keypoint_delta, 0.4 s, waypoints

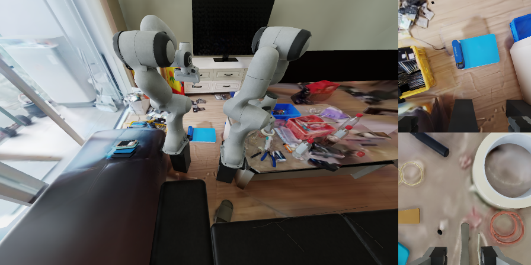R 484 703 746, 0 100 0, 58 0 -82, 29. L -90 453 971, 0 100 -3, 97 0 -23, 78. Camera 760, 0 72 70, 100 0 0

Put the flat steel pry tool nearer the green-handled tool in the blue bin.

R483524485504500499498501506 L500500500504500499496500501
